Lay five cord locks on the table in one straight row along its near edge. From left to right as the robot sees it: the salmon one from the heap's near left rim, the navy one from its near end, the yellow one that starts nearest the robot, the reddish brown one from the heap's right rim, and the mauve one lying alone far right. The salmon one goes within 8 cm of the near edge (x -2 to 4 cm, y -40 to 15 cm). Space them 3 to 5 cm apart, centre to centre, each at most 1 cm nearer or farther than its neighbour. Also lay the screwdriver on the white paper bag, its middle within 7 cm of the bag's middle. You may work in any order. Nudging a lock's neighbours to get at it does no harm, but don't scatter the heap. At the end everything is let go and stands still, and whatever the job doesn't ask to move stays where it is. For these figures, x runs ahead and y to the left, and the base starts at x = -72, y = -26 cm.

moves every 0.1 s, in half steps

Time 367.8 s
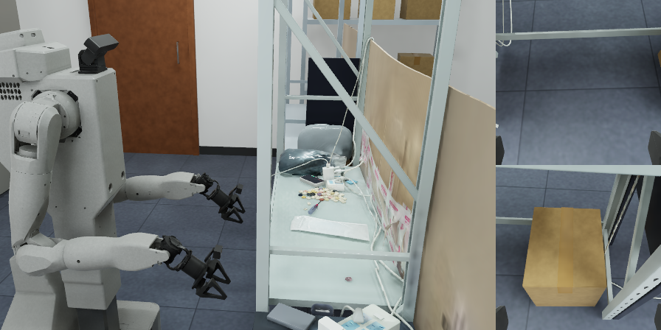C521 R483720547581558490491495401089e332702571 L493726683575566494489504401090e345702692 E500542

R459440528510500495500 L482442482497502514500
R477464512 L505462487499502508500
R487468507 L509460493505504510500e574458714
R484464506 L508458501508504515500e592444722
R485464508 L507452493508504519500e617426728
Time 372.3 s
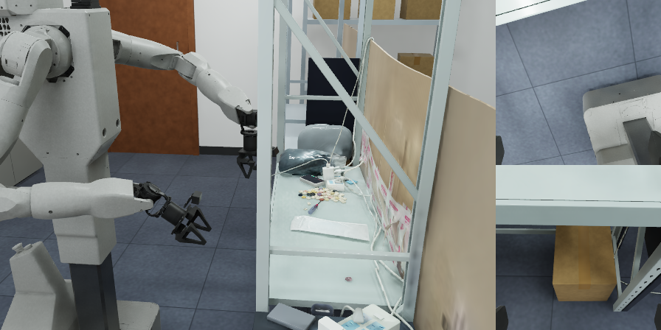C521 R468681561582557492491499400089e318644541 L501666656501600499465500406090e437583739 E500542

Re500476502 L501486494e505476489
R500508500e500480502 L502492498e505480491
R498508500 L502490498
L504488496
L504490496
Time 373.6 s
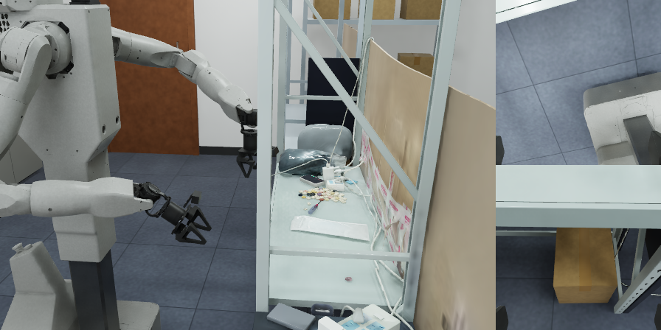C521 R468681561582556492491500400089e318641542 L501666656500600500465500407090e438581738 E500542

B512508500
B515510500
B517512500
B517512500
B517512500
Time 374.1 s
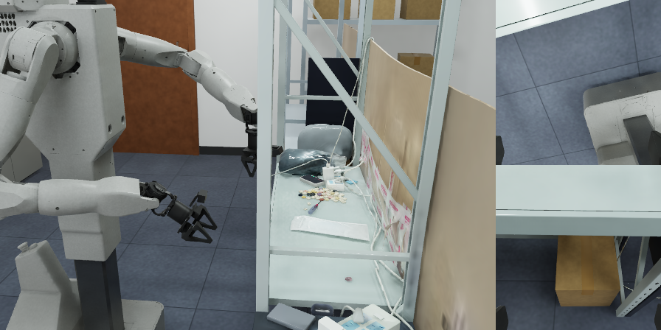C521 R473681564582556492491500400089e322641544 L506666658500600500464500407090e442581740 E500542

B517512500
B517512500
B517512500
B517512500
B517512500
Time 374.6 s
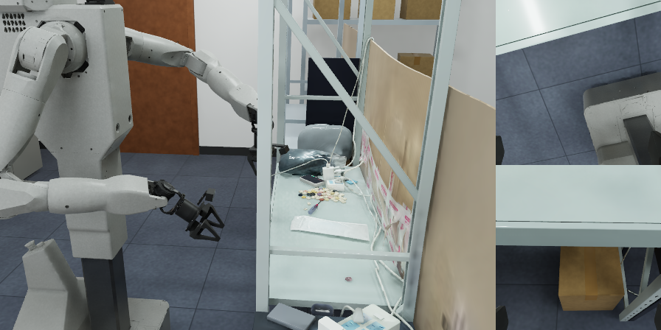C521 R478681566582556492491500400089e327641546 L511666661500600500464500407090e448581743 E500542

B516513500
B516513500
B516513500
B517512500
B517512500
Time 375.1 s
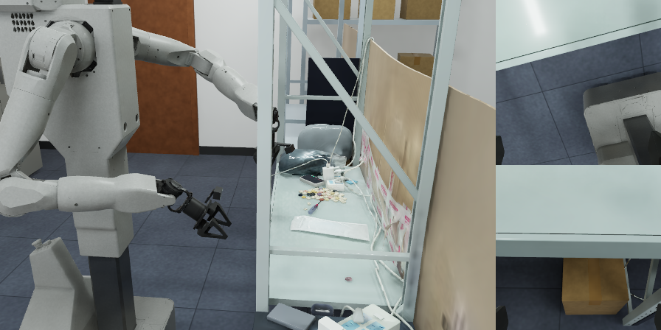C521 R483681569582556492491500400089e333641550 L516666664500600500464500407090e453581746 E500542

B517512500
B517512500
B517512500
B517512500
B517512500
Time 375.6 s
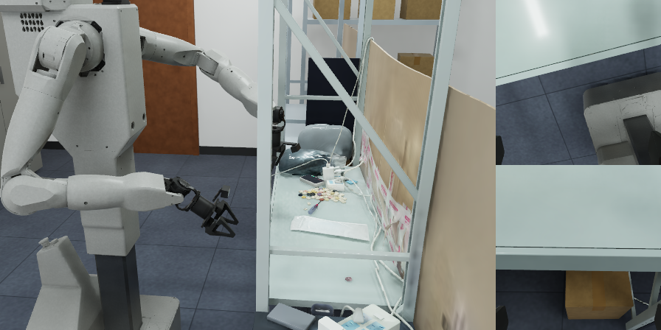C521 R489681572582556492491500400089e339641552 L522666667500600500464500407090e459581749 E500542

B517512500
B517512500
B516512500
B516512500
B516512500
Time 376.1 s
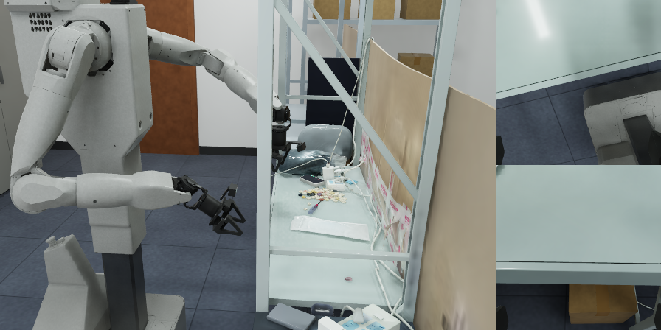C521 R495681576582556492491500400089e345641556 L528666670500600500464500407090e465581752 E500542

B517512500
B517512500
B517512500
B517513500
B517512500
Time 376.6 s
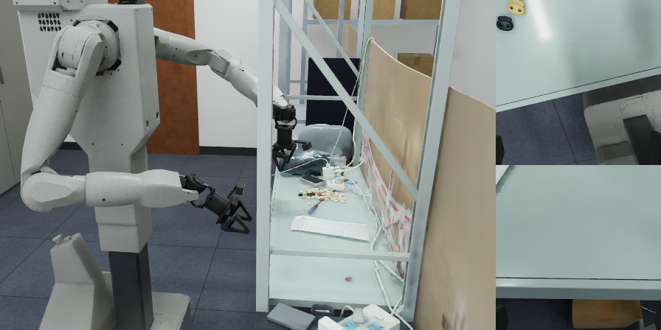C521 R501681578582556492491500400089e350641559 L534666673500600500464500407090e470581755 E500542

B517513500
B517512500
B517512500
B516512500
B516512500
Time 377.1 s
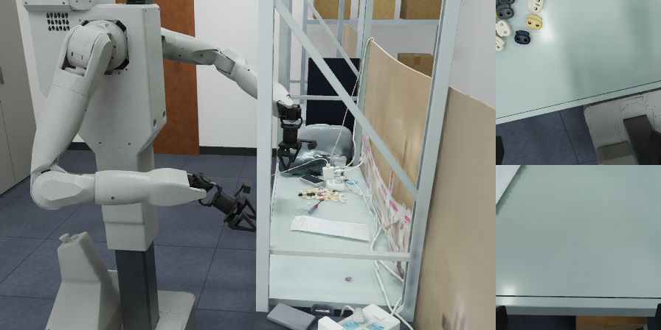C521 R506681581582556492491500400089e356641562 L539666676500600500464500407090e476581758 E500542

B516512500
B517512500
B517512500
B517513500
B517513500
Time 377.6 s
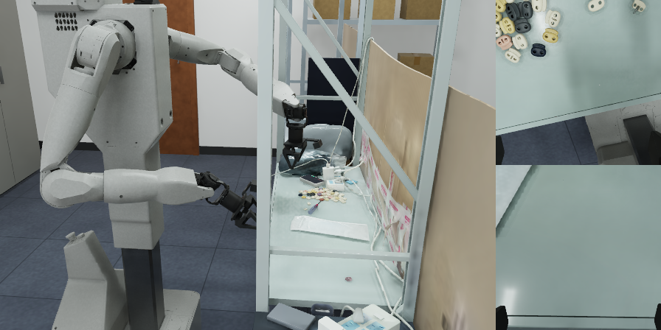C521 R512681584582556492491500400089e362641565 L545666679500600500464500407090e482581761 E500542

B517513500
B517512500
B517512500
B517512500
B516512500
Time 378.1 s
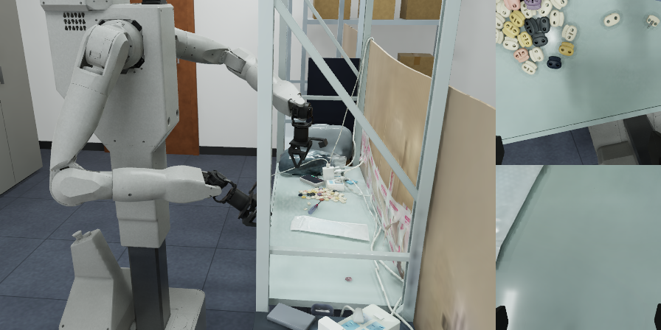C521 R518681587582556492491500400089e367641568 L550666682500600500464500407090e487581764 E500542

B516512500
B516512500
B517512500
B517512500
B517512500
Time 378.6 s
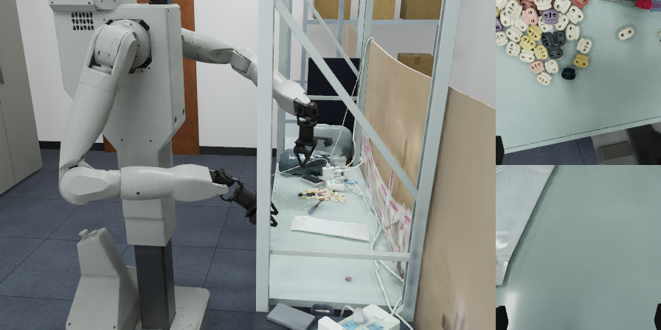C521 R523681590582556492491500400089e372641570 L556666685500600500464500407090e492581767 E500542

B513510500
B509507500
B505504500
hold
hold
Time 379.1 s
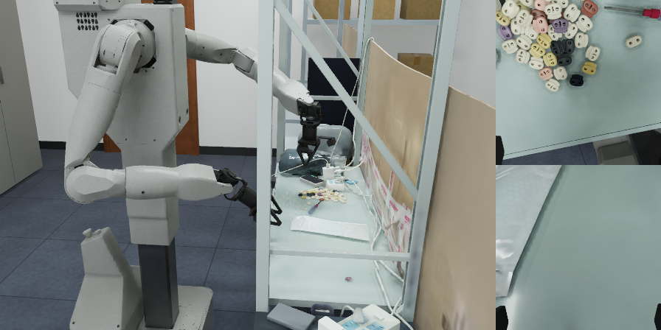C521 R526681592582556492491500400089e375641572 L559666686500600500464500407090e495581768 E500542

hold
hold
L498526496498504496460
L493556495495510492460
L488560497497508494460
L476572498498508496475e492516497
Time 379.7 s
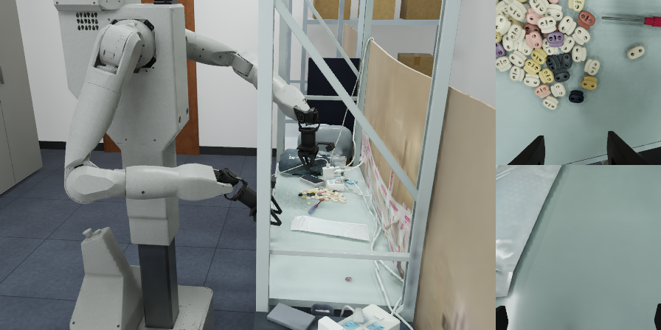C521 R526681592582556492491500400089e375641572 L558674685505600497460499408035e494585768 E500542

L483568492495510492491e494516497
L493560495497512490500
L497546494497508492500
L494528497
L494524497498504498500
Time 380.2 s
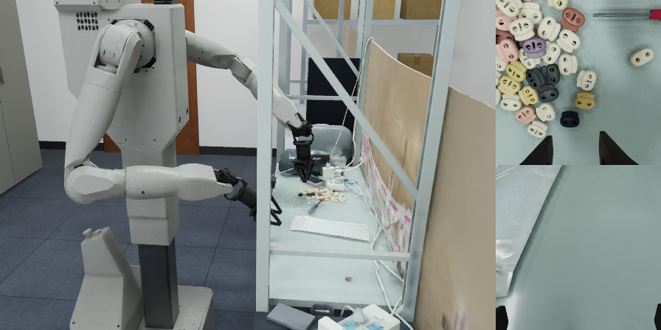C521 R526681592582556492491500400089e375641572 L557686684511599494453500412029e492589767 E500542

L494526497498504496500
L494530501
L490528499500504498500
L494520497e488518499
L496514496498502498500e488518499
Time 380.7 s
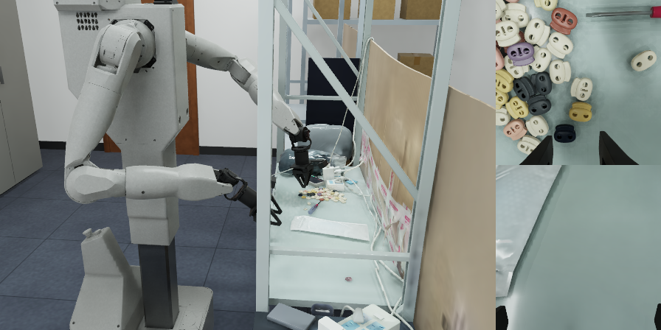C521 R526681592582556492491500400089e375641572 L556691683514599492451500413029e491592767 E500542

L492518499498502498500
L492520501
L494516501500502500500
L498508500
hold
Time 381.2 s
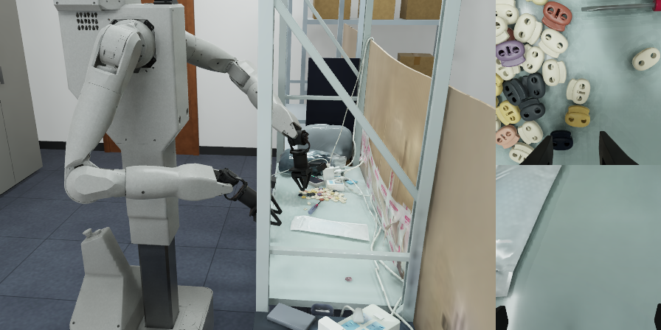C521 R526681592582556492491500400089e375641572 L555694683515599492449500414029e490594767 E500542

hold
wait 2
L500504498500508500500
L500510500500516498500
L500510502500518498500
L500508502500518500500
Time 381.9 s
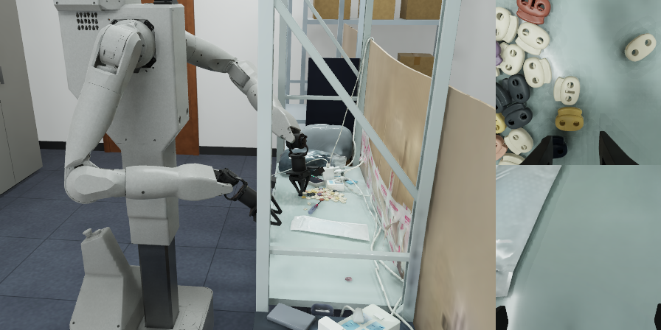C521 R526681592582556492491500400089e375641572 L553698683513598489441499419029e490594766 E500542

L508508499500516500500e499506494
L512508499502512498500e497512490
L506510497500508498500
L492518499
L494518499
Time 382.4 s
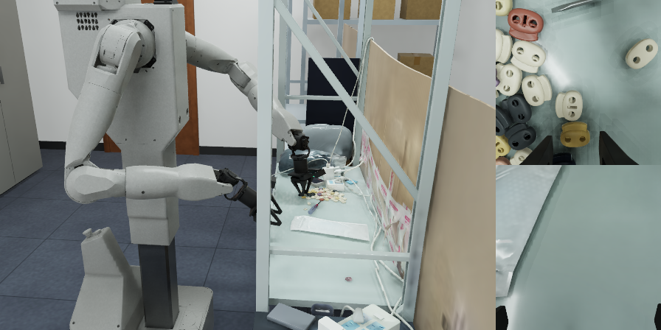C521 R526681592582556492491500400089e375641572 L556700683514598488434500425029e490595765 E500542

L502514498
L502508498
L500506496e493514495
L500506500e491514495
L496508500
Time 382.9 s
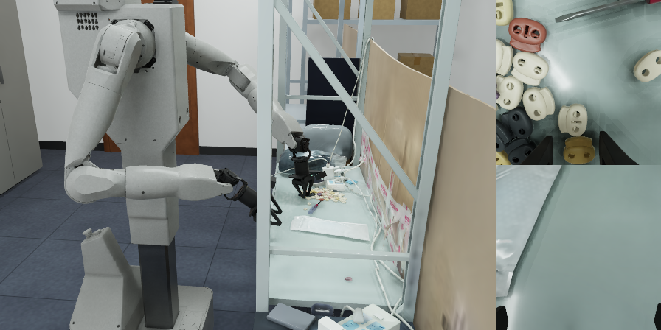C521 R526681592582556492491500400089e375641572 L557702682515598488434500425029e489598764 E500542

L494504501
hold
hold
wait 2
L498498500500500502483
L498498500500500502483
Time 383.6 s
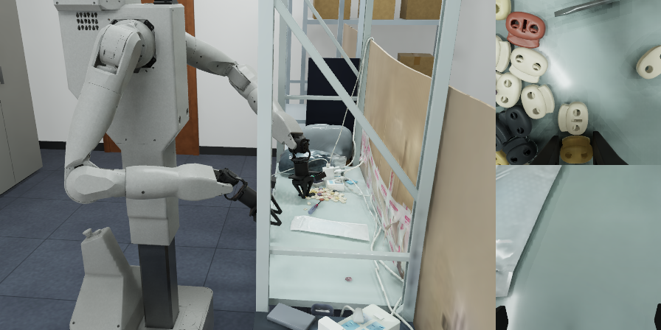C521 R526681592582556492491500400089e375641572 L557703683514598489434501425020e489598764 E500542

L498498498500500500491
L498496498500500500494
L498498500500500500494
L500498498500500500494
L498470498500498500504
L494444497
L470452483500484500500
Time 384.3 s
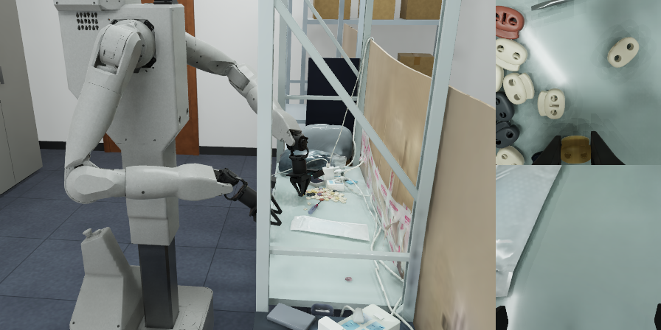C521 R526681592582556492491500400089e375641572 L554698681513598489436500423019e488598765 E500542

L454480480502470500500
L435500470498466502500
L412522466499470506500e480524500
L442516480500482504500e496504500
L466504483500486500500
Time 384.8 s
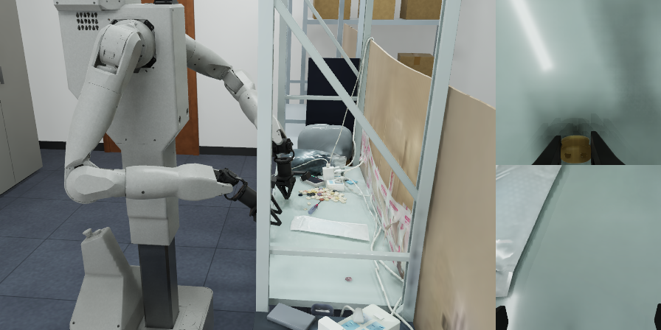C521 R526681592582556492491500400089e375641572 L538701676512599493455499411019e483603766 E500542

L490486483499482494500
L478490482500480498500
L471500487500486500500e502498496
L475514492500492502500e503498494
L494512497
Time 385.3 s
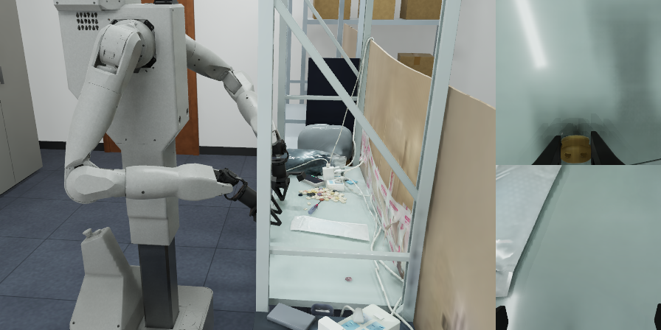C521 R526681592582556492491500400089e375641572 L533701672514599494467499406019e483605765 E500542

L508506499
L510506501
L506508501502496498500
L504510500
L502508500
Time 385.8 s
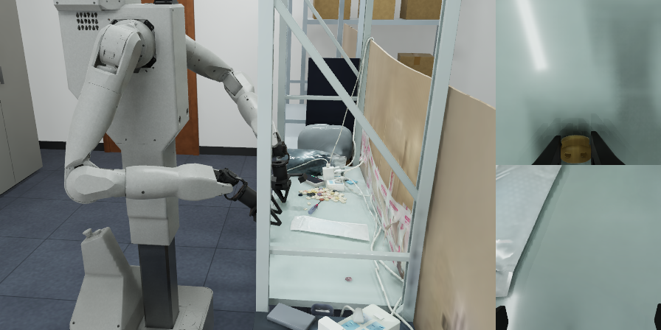C521 R526681592582556492491500400089e375641572 L534702671516599494469499405019e483606764 E500542

L500504502
L504500504
L507498505
L507498505
L507496505
L507496505
L506496503
L504498504
L502498502
L502498504
L502498502
hold
L502496502500500500514
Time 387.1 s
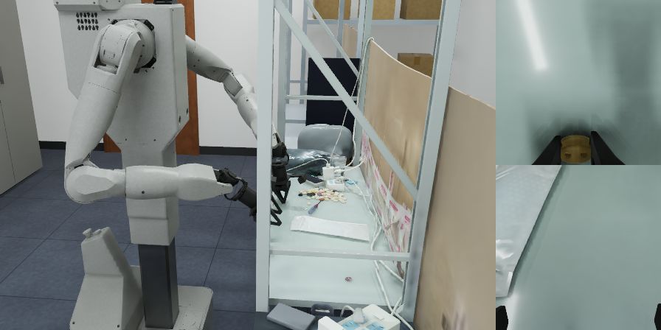C521 R526681592582556492491500400089e375641572 L534703670515599494469499405020e483606764 E500542

L502496502500500500512
L505466506500498500508
L505436510500496500500
L524442524498484500500
L552460537498472498500
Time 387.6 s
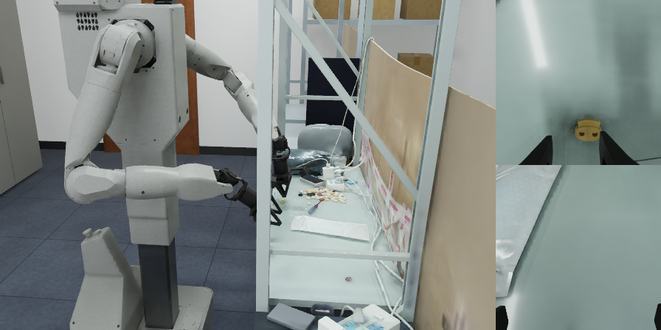C521 R526681592582556492491500400089e375641572 L537696674516599496476500403029e483604767 E500542

L546484538500474498500
L534496537500478500500
L527500531498480502500
L527500527498480502500
L524498522498484502500e506486503
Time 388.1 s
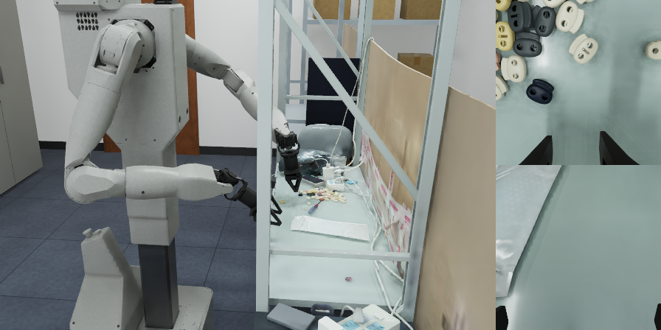C521 R526681592582556492491500400089e375641572 L547695683518598500495501400029e483602768 E500542

L518498516498488502500e508484503
L513496513498490500500
L517490506498492498500
L515490505498492500500
L511492505498494502500
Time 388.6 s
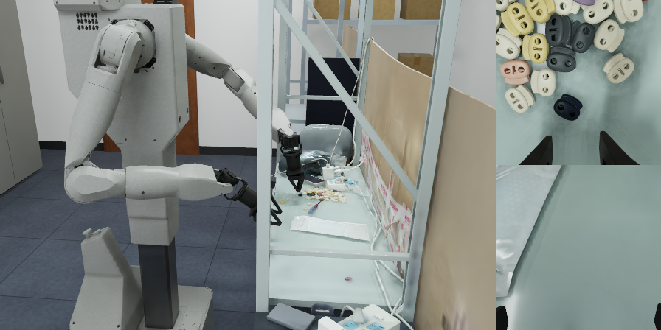C521 R526681592582556492491500400089e375641572 L550696687518598502504501400029e483601768 E500542

L511492505498494500500
L511494505498494500500
L508494501
L504494498
L497494494
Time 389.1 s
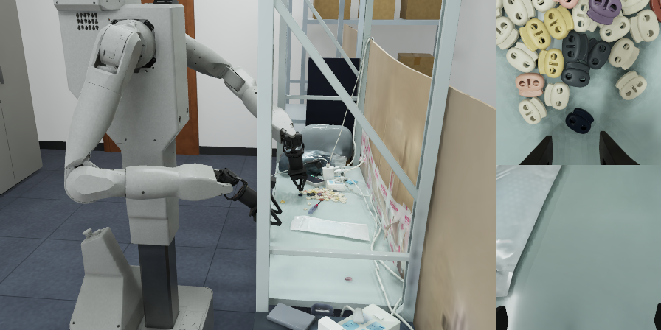C521 R526681592582556492491500400089e375641572 L552697689518598502507501400029e483601768 E500542

L497492492
L497492492
L497494494
L498494496
L500496498
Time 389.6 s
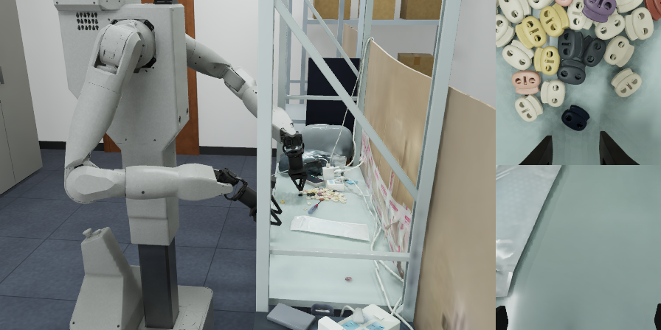C521 R526681592582556492491500400089e375641572 L552696688518598502507500400029e483601768 E500542

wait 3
L500510500
L500518500
L500524502
L498520500
L496518500
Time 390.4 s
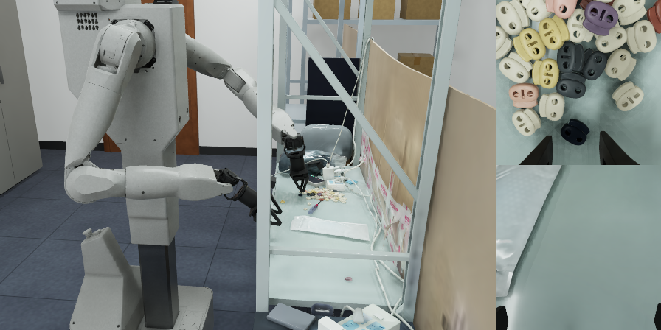C521 R526681592582556492491500400089e375641572 L553698688518598501508500400029e484602767 E500542

L496518500
L498518500
L500518500
L498516500
L496510500
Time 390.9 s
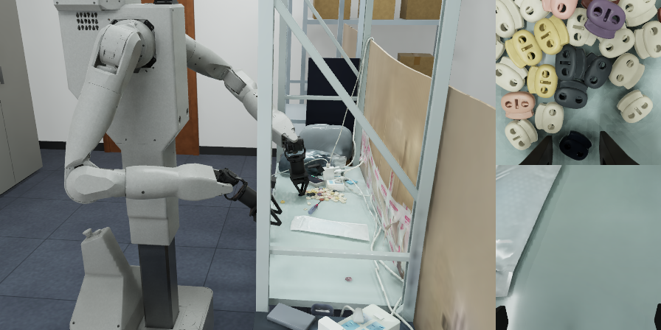C521 R526681592582556492491500400089e375641572 L554702689518598501508500400029e484603766 E500542

L496504500
L496502500
L496502500
L496502500
L496502500
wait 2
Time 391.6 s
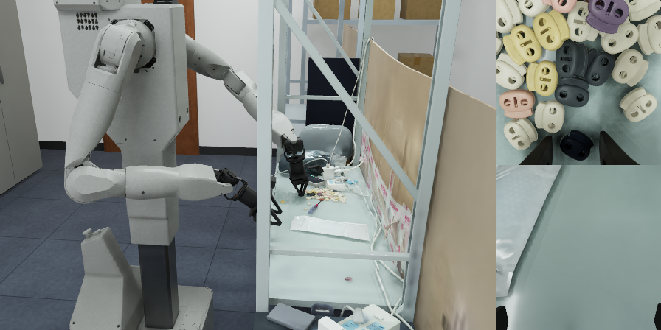C521 R526681592582556492491500400089e375641572 L553702689518598501507500400029e483603766 E500542

hold
hold
L500498500500498500482
L500498500500498500482
L500498500500500500491
L500498500500500500493
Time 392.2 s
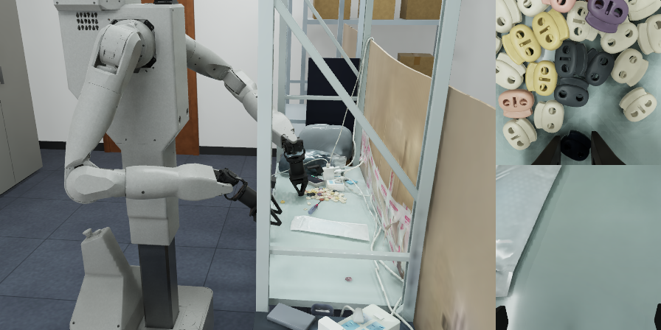C521 R526681592582556492491500400089e375641572 L553702689518598501507500400019e483603766 E500542

L500496500500498500493
L500498500500498500493
L492472497500506500490
L483446492500510500490
L460454484500524500490
L450478481500534500490
L465494487500524500490
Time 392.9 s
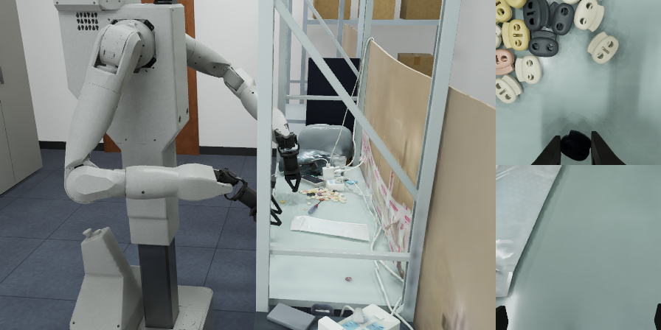C521 R526681592582556492491500400089e375641572 L546697685518598499491500400019e483601770 E500542

L465498487498520500490
L465500487500522500490
L461498488500524500490
L473496489500518500490
L485502491500510500490
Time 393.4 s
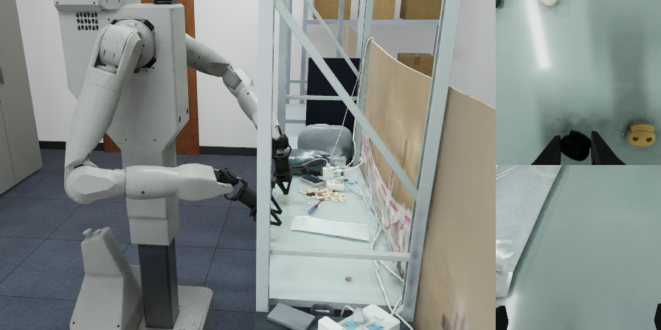C521 R526681592582556492491500400089e375641572 L537698682517599495475500403019e481600772 E500542

L492510497500506500490e492510499
L494512499e490512497
L490514497500504500490
L490514497
L494512497500504500490
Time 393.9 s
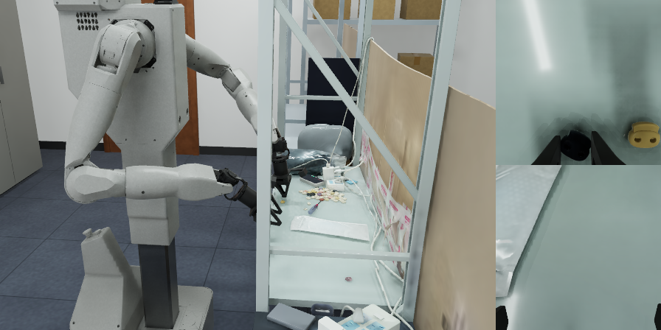C521 R526681592582556492491500400089e375641572 L536701682517598495472500404019e480602771 E500542

L496510496
L496506498
hold
hold
hold
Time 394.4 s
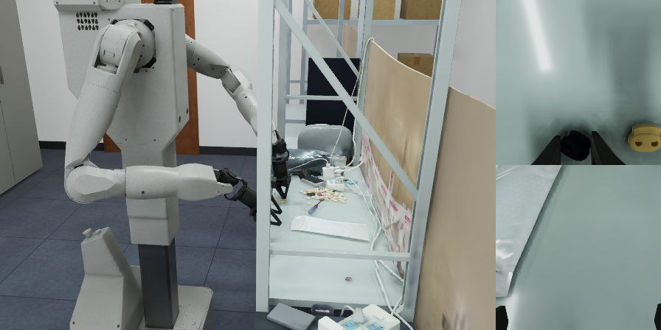C521 R526681592582556492491500400089e375641572 L536702681517598495471500404019e480603771 E500542

L500496500500502500514
L500494500500502500512
L502468502500500500509
L506438503
L532444521500490500500
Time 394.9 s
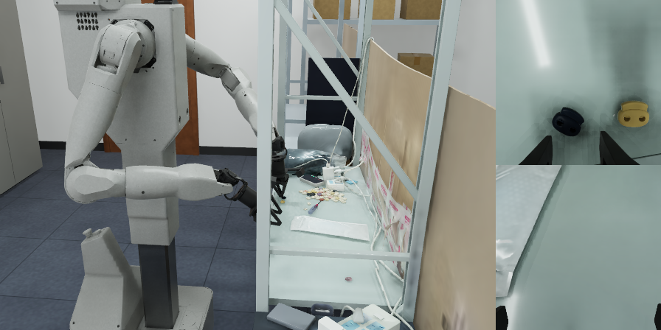C521 R526681592582556492491500400089e375641572 L533698681515599494471499404030e480602772 E500542

L566458538500482498500
L569476545502480498500
L559490546502480498500
L556496539500482498500
L552496535500484500500
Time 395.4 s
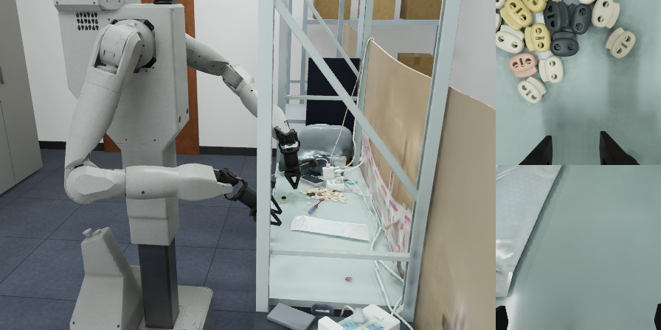C521 R526681592582556492491500400089e375641572 L548695691517599498486500401030e481599774 E500542

L541496528500486500500
L525494512500492498500
L521494506500494498500
L521494508500494500500
L523494512500494500500
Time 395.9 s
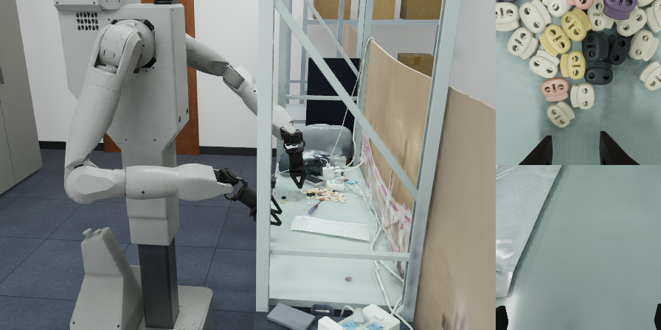C521 R526681592582556492491500400089e375641572 L552696694516599499492500400030e482599773 E500542

L521494512500494500500
L519492508
L519490506500494498500
L519490506
L519492506500496498500
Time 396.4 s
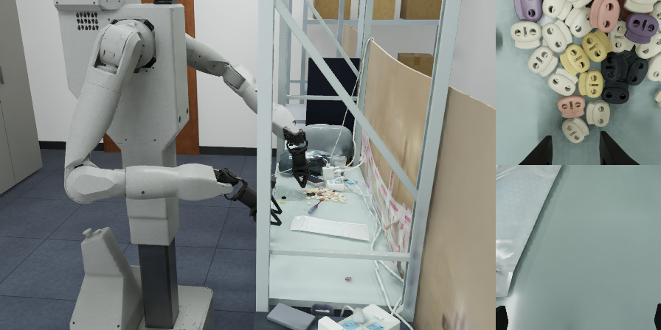C521 R526681592582556492491500400089e375641572 L556696697517599500496500400030e482599772 E500542

L515492505
L510490501
L506490497
L506490497
L504492498
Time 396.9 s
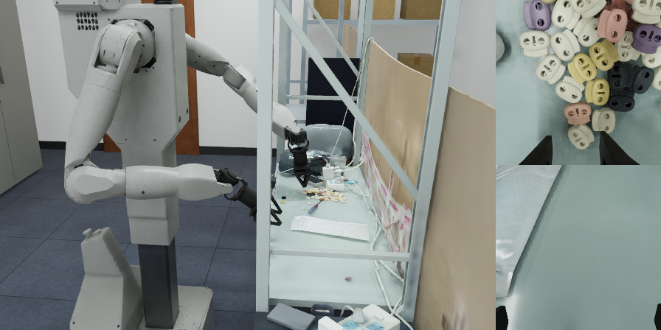C521 R526681592582556492491500400089e375641572 L557696698517599500497501400030e482599772 E500542

L502494498
hold
hold
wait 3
L508516501500500500471
L516536500500500500471
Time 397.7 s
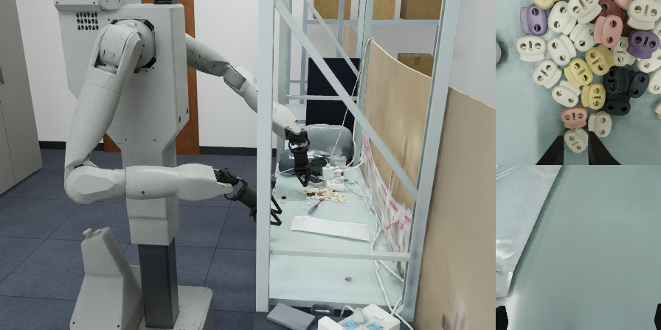C521 R526681592582556492491500400089e375641572 L559697697518598499498500400008e483599771 E500542

L512540501500500502485
L502534502
L496520500
L494512505
L494504517
